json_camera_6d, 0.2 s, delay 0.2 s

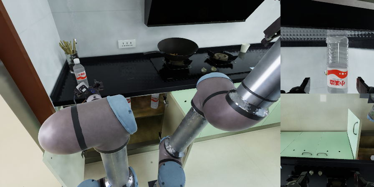R 462 -177 505, 2 38 93, -98 17 -5, 88. L -318 -65 884, -46 -57 68, -89 28 -37, 87. Camera 583, 0 -79 -61
{"right": {"position": [0.462, -0.177, 0.505], "rotation": [0.180, 0.910, -0.373, -0.983, 0.174, -0.050], "gripper": 0.088}, "left": {"position": [-0.318, -0.065, 0.884], "rotation": [-0.020, 0.775, 0.632, -0.887, 0.278, -0.369], "gripper": 0.087}}

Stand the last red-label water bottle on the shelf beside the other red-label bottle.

{"right": {"position": [0.462, -0.177, 0.505], "rotation": [0.180, 0.910, -0.373, -0.983, 0.174, -0.050], "gripper": 0.088}, "left": {"position": [-0.346, -0.085, 0.895], "rotation": [0.003, 0.806, 0.592, -0.885, 0.277, -0.373], "gripper": 0.087}}
